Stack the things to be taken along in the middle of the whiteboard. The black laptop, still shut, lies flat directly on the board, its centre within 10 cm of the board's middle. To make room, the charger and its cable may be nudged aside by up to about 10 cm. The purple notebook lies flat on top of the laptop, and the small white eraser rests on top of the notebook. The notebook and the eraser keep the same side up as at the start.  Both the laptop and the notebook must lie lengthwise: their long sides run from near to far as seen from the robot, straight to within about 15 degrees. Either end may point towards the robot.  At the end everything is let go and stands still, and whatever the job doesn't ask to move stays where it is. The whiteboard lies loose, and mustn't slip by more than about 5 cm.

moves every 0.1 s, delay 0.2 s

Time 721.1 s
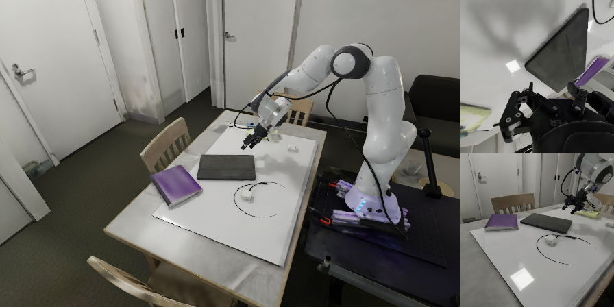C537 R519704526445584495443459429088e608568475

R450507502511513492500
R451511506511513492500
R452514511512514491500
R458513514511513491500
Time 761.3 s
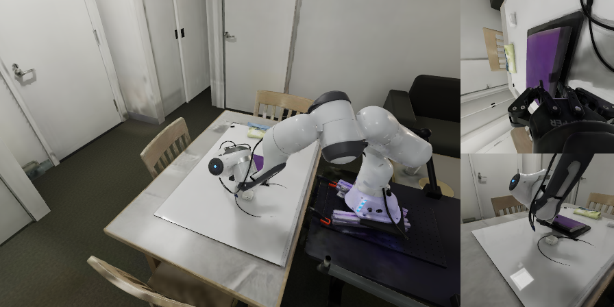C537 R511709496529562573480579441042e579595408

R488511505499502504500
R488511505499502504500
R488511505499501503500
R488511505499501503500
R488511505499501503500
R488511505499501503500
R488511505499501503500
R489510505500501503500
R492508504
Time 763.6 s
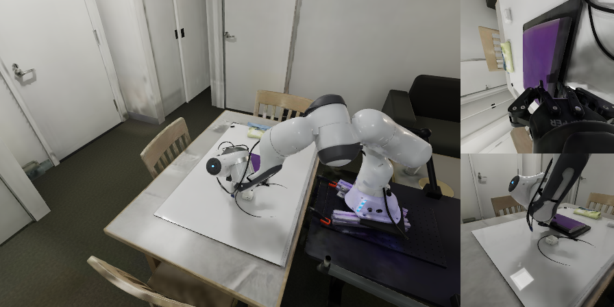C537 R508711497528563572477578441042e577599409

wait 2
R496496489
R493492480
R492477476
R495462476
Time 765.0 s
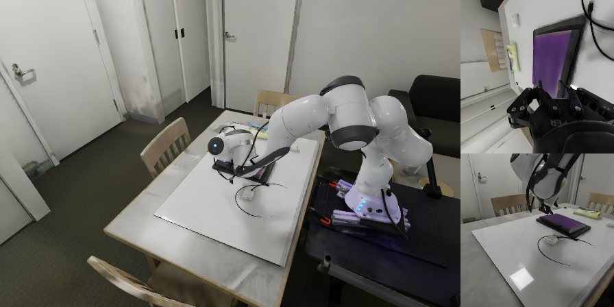C537 R512693498525570567473571435047e586582410

R550501519487494501500e530456535
R544500516488495501500e527461534
R544499516487495501507
R545499515486495501507
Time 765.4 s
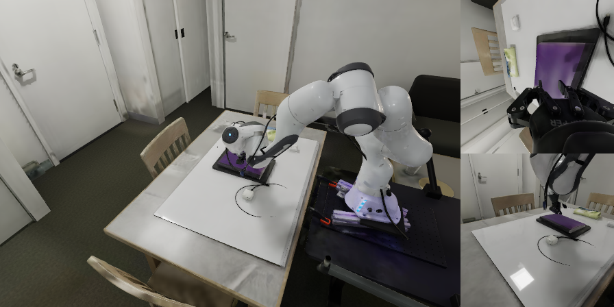C537 R523694505522576561473565429047e590574416

R548500517485494502505
R542500512487494502500
R543501513487494502500
R544501512486494502500
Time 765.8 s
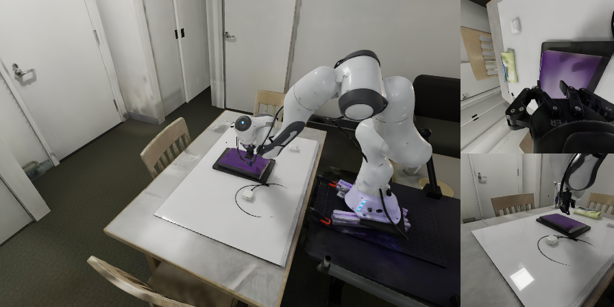C537 R531695511520581555472558423054e594568424

R546502515486494502500
R540501511488494502500
R540501511487494502507
R541502510487494503507
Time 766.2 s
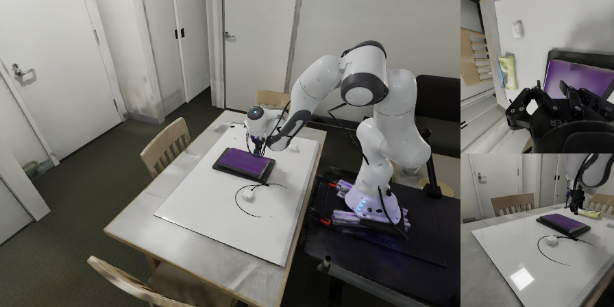C537 R542696519517587547473550418054e599563432

R544503512486493503505
R537503507487494503500
R536504506486495504500
R535504506485495505500
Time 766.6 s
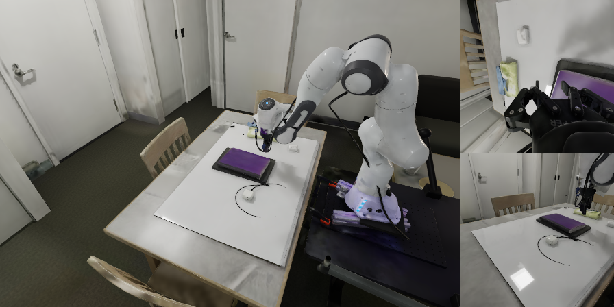C537 R553696527514591540474542413061e604559441

R538505508485494505500
R533503506488494504500
R534502507488494504507
R534502507487494505507
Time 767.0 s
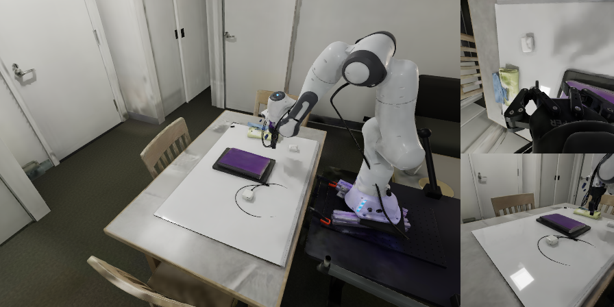C537 R565698534511595528475530408062e610557450

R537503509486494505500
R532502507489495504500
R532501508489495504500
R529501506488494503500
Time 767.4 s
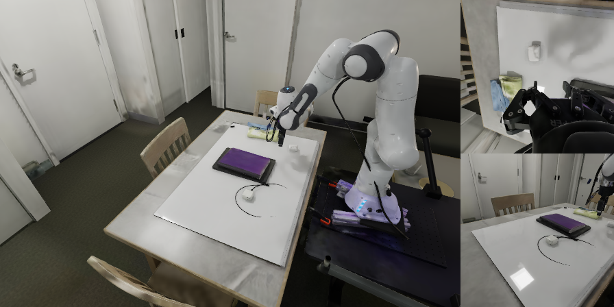C537 R575700541507598519476520405069e614557457

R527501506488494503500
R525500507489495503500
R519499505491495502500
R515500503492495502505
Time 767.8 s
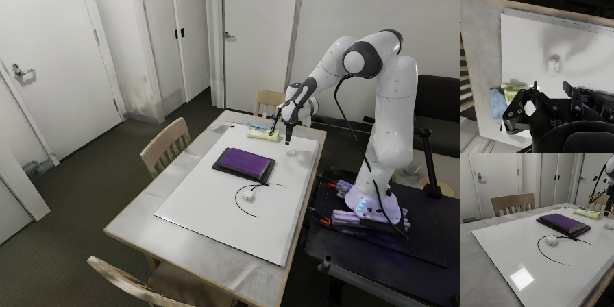C537 R583701544504599511477512403069e617557461

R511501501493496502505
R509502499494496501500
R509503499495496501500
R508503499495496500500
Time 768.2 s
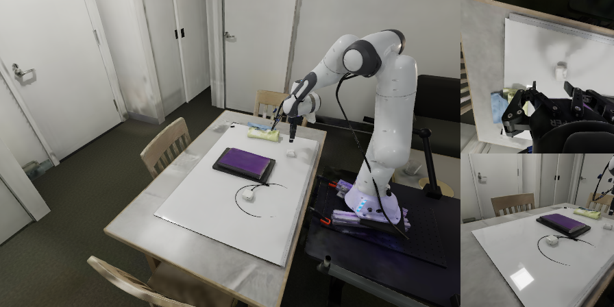C537 R589700548501600505478505403074e619557464

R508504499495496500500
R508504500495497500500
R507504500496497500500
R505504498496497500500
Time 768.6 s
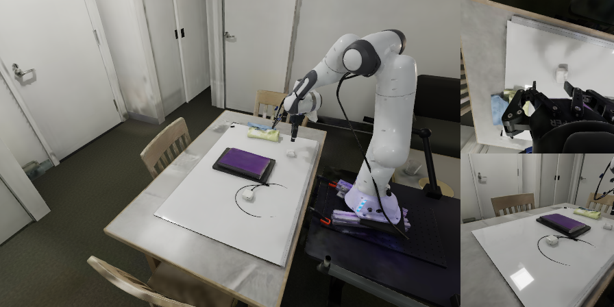C537 R591700549500600503479503402074e619557465

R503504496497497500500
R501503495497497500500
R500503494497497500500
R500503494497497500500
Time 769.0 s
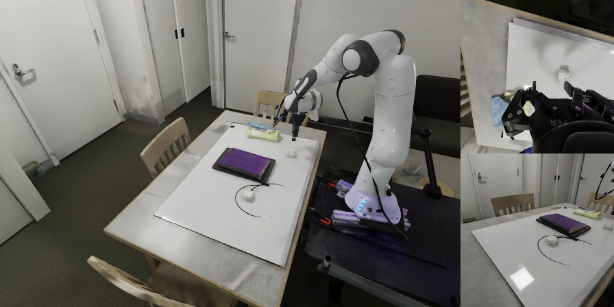C537 R592700550500600502479502402074e619557466

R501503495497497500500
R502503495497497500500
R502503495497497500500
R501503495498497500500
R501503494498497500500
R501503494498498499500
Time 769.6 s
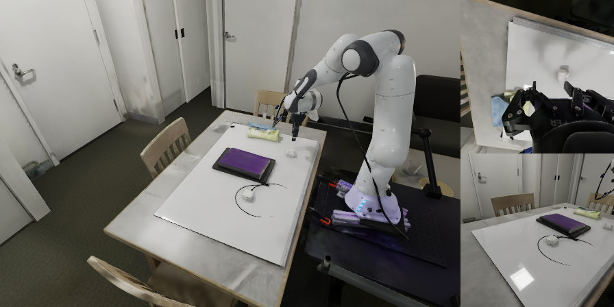C537 R592700550500600502480501402074e619557466

R501503495498498499500
R501503495498498499500
R496509484498498499500
R491514472498498499500
R487521462498498500500
R485526455
R489528462
R494529471
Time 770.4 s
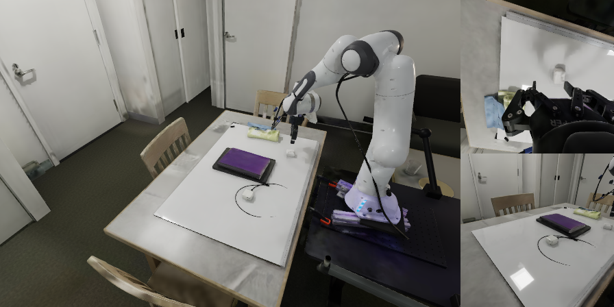C537 R588704544499600500482500402074e618558466

R500530482
R503530489
R505531493
R506531496
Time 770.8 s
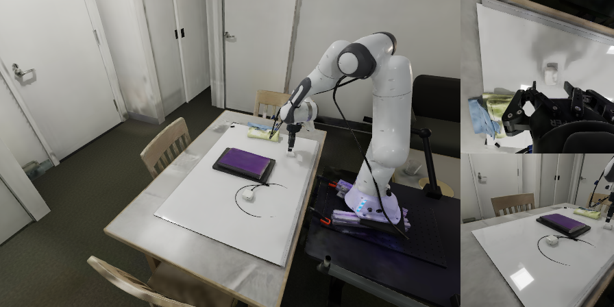C537 R585710538499600500480499402074e614560466

R505523498500497499460
R504515499500497499460
R502507500500497499460
R501503500500497500460
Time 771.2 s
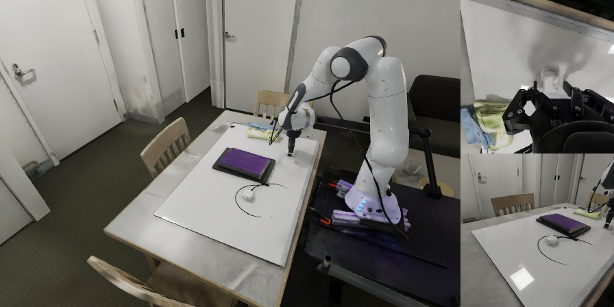C537 R586719536500600500480500402060e610563469

R501501499500498500460
R501502498500498500460
R502502498500498500463
R502502498500498500463
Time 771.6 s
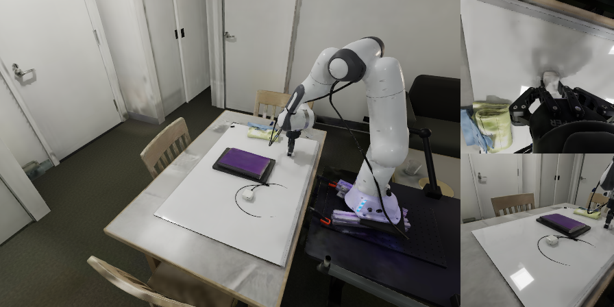C537 R586719537500600500480500402037e609564470

R502502498500498500463
R502502498
R502502498
R502502498
R502502498
R502490498
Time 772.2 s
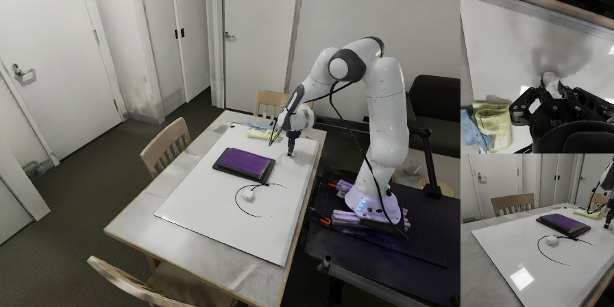C537 R586719537500600500480500402037e609564470

R502478498
R502460497
R501443496
R500440491
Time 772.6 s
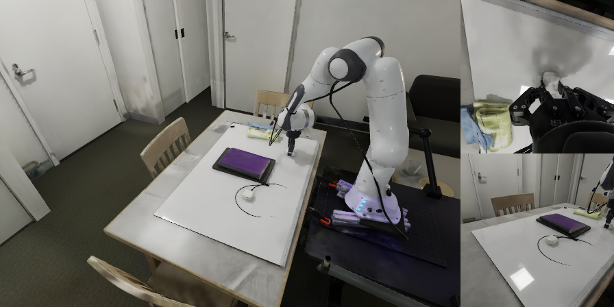C537 R586717538501600501482501402037e611562468

R501443487497501501490
R503460483497502501490
R505476483497502500490
R506488484498502499490
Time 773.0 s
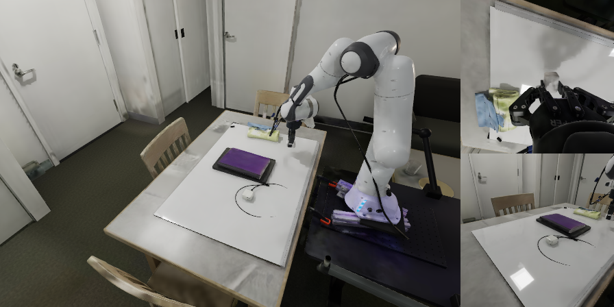C537 R585704540500600502483502401037e617557463

R506494486498502498490
R505496488498502498490
R504495489
R504495490
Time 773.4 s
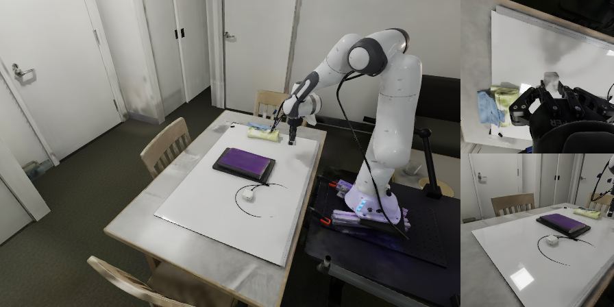C537 R585701539499600501483501401037e621555461

R504495490
R504495490
R504495490
R504495490
R503494491
R502494493
R501495496
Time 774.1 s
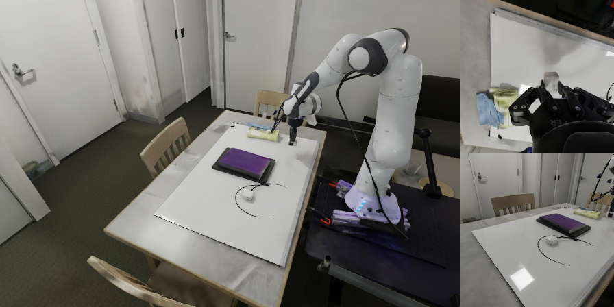C537 R586700537500600500482500402037e621555461

R501497498
R501498499
hold
hold
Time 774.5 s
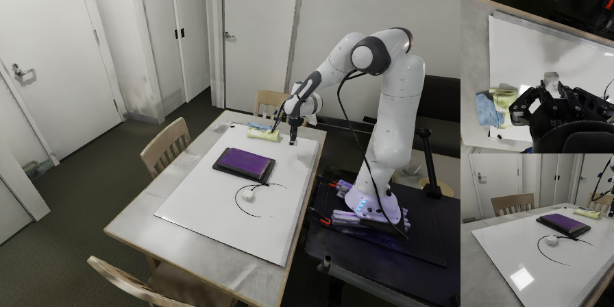C537 R586700537500600500482500402037e623554460

hold
R487499494
R473499488
R474500489
R466500487
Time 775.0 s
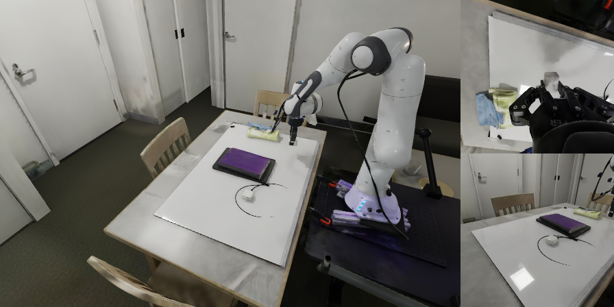C537 R584699535500600499481499402037e622554460

R462500488
R456500487
R464501492
R462503492
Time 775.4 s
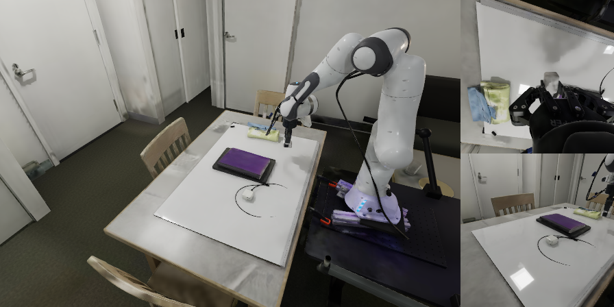C537 R575699530500600499482499402037e621554458

R461504492
R455506490
R463507494
R461509493
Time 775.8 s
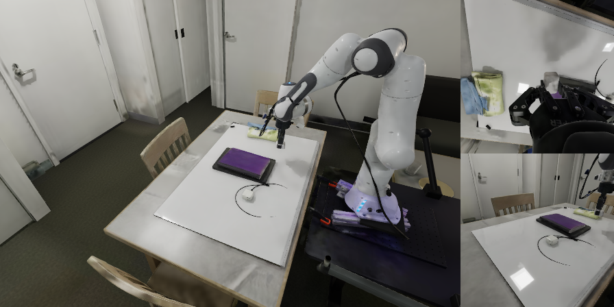C537 R564697525499600499482499402037e619554456

R459510493
R453509490
R460509493
R458510491
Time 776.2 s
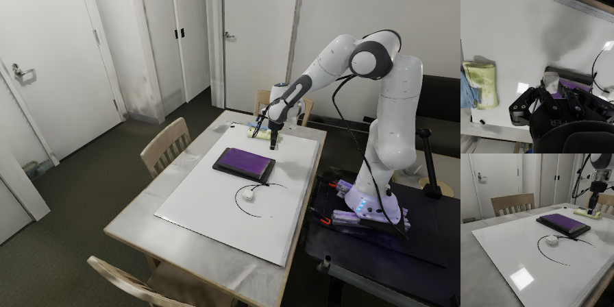C537 R554697521499600500482500402037e615556455

R456511490
R451511488
R459511491
R457512490
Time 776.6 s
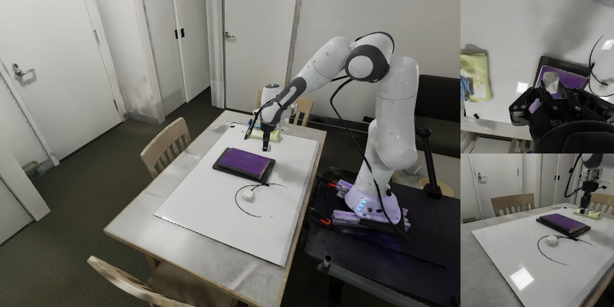C537 R544696517500600500482500402037e610558453

R455512489
R449511486
R457512489
R456515488
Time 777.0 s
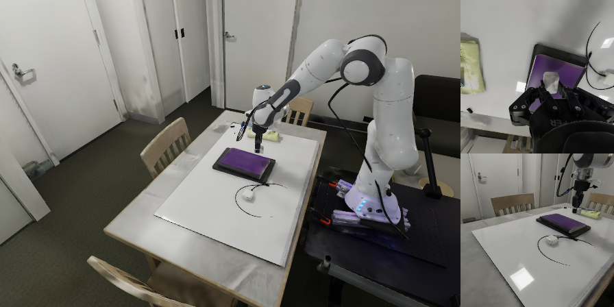C537 R533696513500600501482501402037e605560452

R458517489
R460518489
R465522491
R471527493
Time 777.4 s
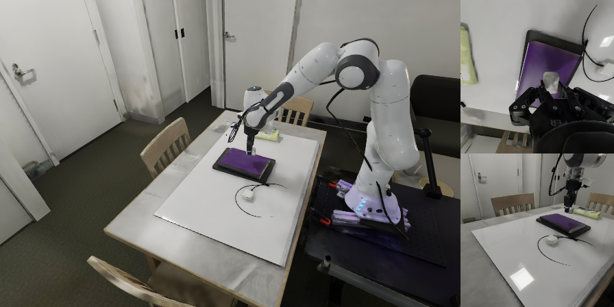C537 R525696510500600501482501402037e601562451

R479530496
R485531498e478520509
R488529500e481518509
R488524501
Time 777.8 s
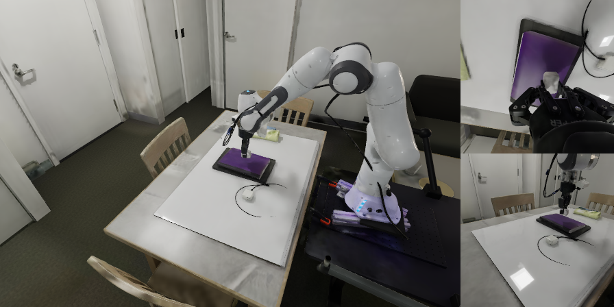C537 R519700508501600501482501402037e596566451

R489522503
R489521503
R489522502
R489524501
